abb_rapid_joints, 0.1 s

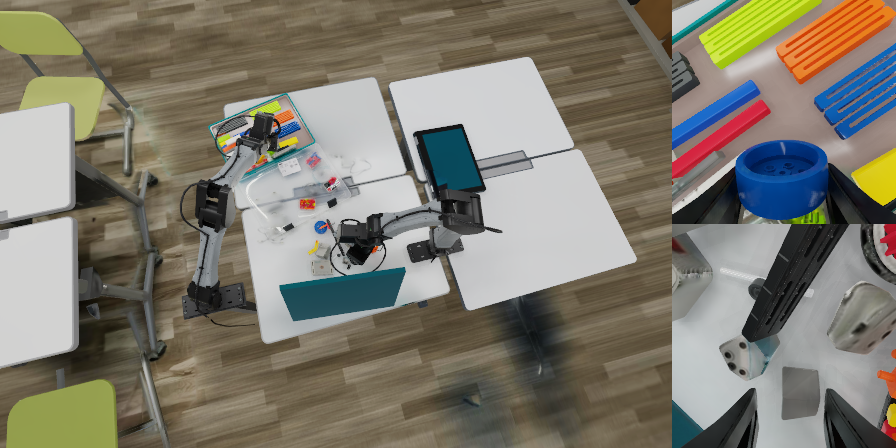R joints 76 92 48 -36 -13 35, 30 -112 30, -19 22 -96, 65 -71 -29, 42. L joints -31 145 123 -30 -15 -5, 564 116 53, 64 -7 -77, -30 -94 -15, 49. Camera -166 31 1160, 28 -9 -96, -23 -97 2
T_ROB_R: MoveAbsJ [76.3,92.3,47.7,-35.6,-13.3,35.2], vmax, fine, tool0;
T_ROB_R: g_MoveTo 41.6;
T_ROB_L: MoveAbsJ [-30.7,145.4,123.0,-30.4,-15.0,-5.2], vmax, fine, tool0;
T_ROB_L: g_MoveTo 48.5;

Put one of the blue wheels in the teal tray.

T_ROB_R: MoveAbsJ [76.4,92.8,46.2,-34.6,-13.6,35.7], vmax, fine, tool0;
T_ROB_R: g_MoveTo 40.9;
T_ROB_L: MoveAbsJ [-30.7,145.1,122.5,-31.1,-14.8,-5.4], vmax, fine, tool0;
T_ROB_L: g_MoveTo 44.3;
